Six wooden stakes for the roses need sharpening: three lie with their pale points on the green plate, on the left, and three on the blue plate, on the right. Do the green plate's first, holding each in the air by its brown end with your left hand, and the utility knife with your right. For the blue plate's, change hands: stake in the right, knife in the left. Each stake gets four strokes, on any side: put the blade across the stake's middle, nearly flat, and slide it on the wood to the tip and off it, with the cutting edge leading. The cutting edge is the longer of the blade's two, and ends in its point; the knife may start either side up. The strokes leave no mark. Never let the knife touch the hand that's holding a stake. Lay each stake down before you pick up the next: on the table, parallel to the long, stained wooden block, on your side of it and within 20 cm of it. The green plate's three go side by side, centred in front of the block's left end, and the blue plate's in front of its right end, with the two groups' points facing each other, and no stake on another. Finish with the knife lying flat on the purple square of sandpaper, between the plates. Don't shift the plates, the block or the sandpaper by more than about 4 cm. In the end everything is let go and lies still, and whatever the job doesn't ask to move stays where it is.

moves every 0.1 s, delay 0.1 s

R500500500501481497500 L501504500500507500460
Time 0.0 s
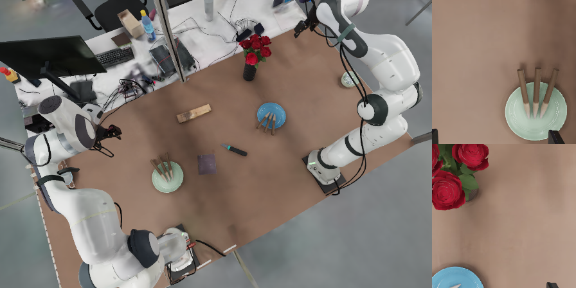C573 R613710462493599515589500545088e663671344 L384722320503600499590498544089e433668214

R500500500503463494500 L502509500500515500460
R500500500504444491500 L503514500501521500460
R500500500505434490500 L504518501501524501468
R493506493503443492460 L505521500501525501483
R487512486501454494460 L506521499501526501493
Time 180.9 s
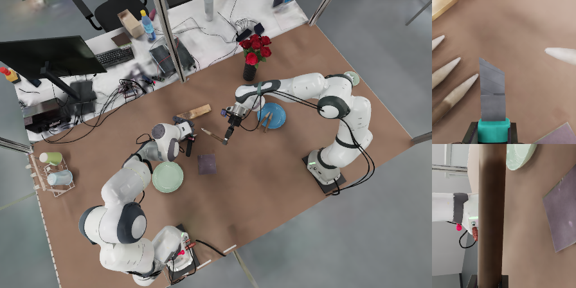C573 R514792341458534416511594533017e628692362 L464795352532592523590478463026e419678237

R533504506513494498490 L485462478499501502490
R539505515519491497490 L485465475498501503490
R534507529523489496490 L488477477498501504490
R526509539525488497490 L488491480498501507490e550484477
R516507530519492497490 L491504484498501507490e543489486
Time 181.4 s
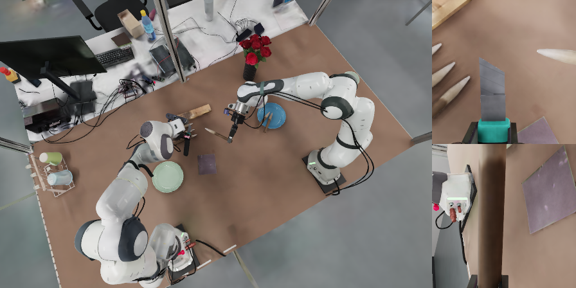C573 R523795346467548419507587548017e631689360 L462779349538590523588472462026e422673227

R505508533518492497490 L494508487499501506490
R499512536520491497490 L495508489499501506490
R496511529516493497490 L493507491499501505490
R491511533517493497490 L493505493500501505490
R489515538518491496490 L493502496500500505490
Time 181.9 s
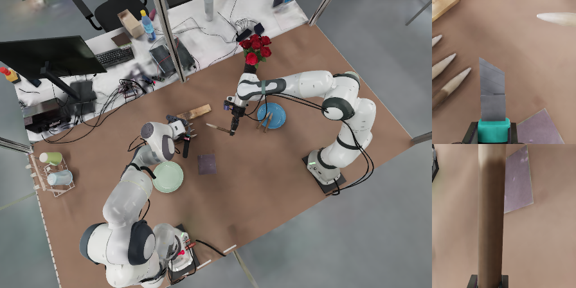C573 R526796359476565428500574567017e631688359 L462781346536591521589474462026e428671225

R490515532515493496490 L494500498500500504490
R487515535516493497490 L495499499500500504490
R487517539518492497490 L497499500
R489514533515494497490
R487513536516493497490
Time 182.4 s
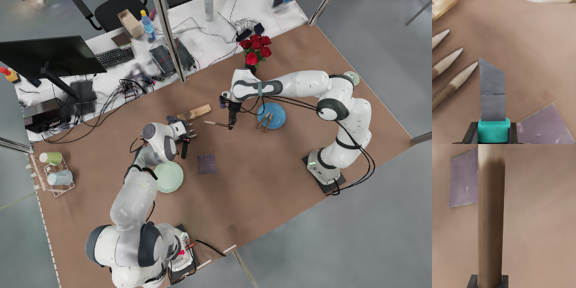C573 R524800371486579440493560580017e627692360 L460781345531593521590478462026e434670224

R486514540519492497490
R488512533515494497490
R486512536517494497490
R486514541519492497490 L502499501
R488512534516494498490 L502499501
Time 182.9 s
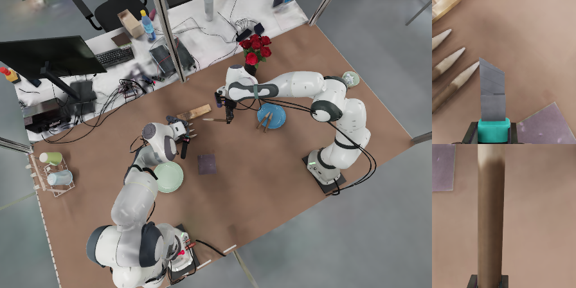C573 R522804383493589455484544588017e623696361 L460781345531593521590479462026e434670224

R486513537517493498490 L503499501
R485515541519492498490 L503499501
R487512534515494499490 L503499501
R486515536517493499490 L503499501
R486518540519491499490 L503499501
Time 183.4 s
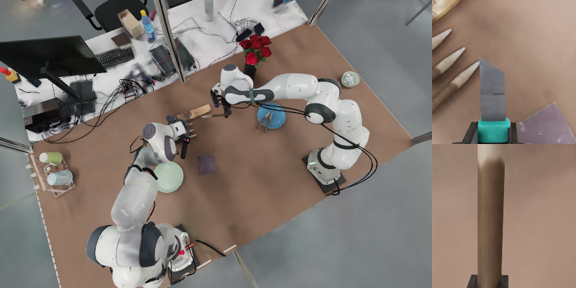C573 R519808395499596472475527593017e618700360 L460781345531593521590479462026e434670224

R488515534516492499490 L503499501
R487518533517491499490 L503499501
R487522536519489499490 L502499501
R488530535517491499490 L502499501
R489535528512493500490
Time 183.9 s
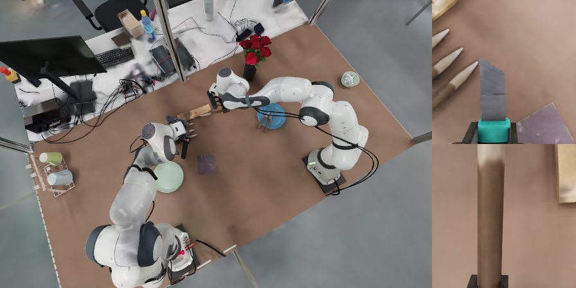C573 R516815407503600492466508594017e614705360 L460781345532592521590477462026e433670224

R490529520508496500490
R492526515505497500490
R493521511504498500490
R493514508503498501490
R494511507503499501490
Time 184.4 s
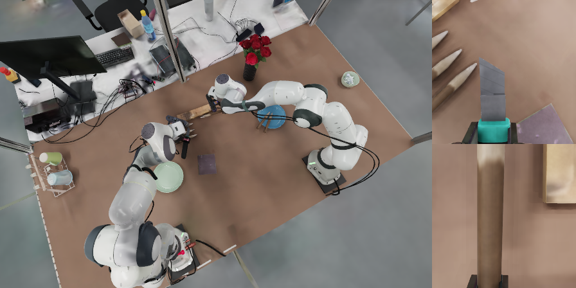C573 R515826411504600498462503592017e610711361 L460781346533592521590477462026e433670224

R495509507503499501490
R495509506503499501490
R495509506503499501490
R495510506503499501490
R495510506503499500490
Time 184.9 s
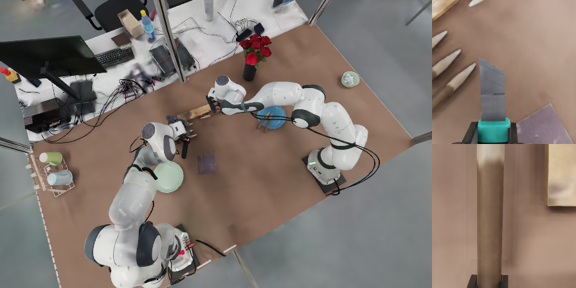C573 R515829412504600498462503592017e609713361 L461781346533592521589477462026e433670224

R495509506503499500490
R495509506503499500490
R495509506503499501490
R495508506504499501490
R495506506504499501490
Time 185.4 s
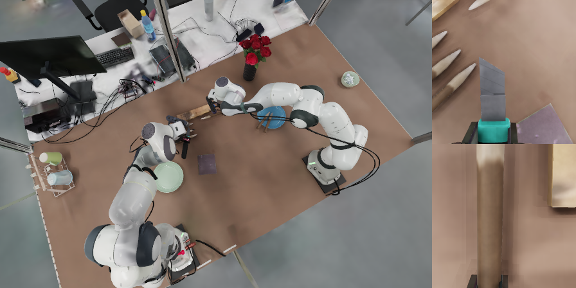C573 R515833412504600498462503592017e608715362 L461781346533592521589477462026e433670224

R496503506503499500490
R496501505503499500490
R496500505503499500490
R496500505503499500490
R496501504
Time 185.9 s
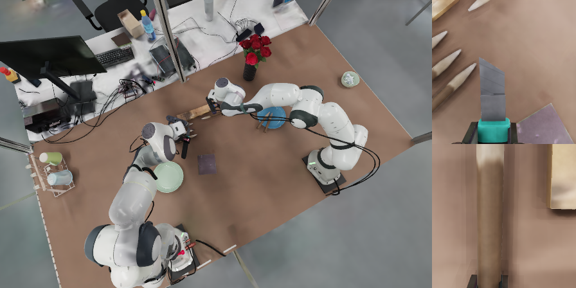C573 R515833412504600499461502592017e608716362 L460781346533592521589477462026e433670224

R497501503
R498502502
hold
hold
hold
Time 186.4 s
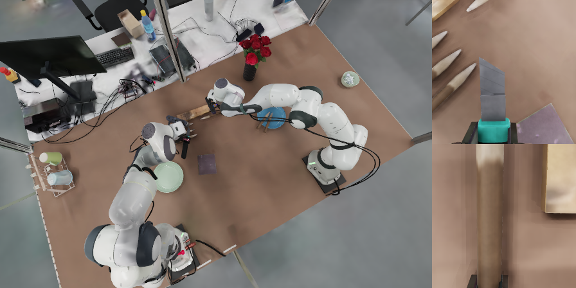C573 R514834413504600501460500592017e608717362 L460781346533592521589477462026e433670224

hold
hold
R502499499499501502490
R504499498499501503490
R505500497498500503490
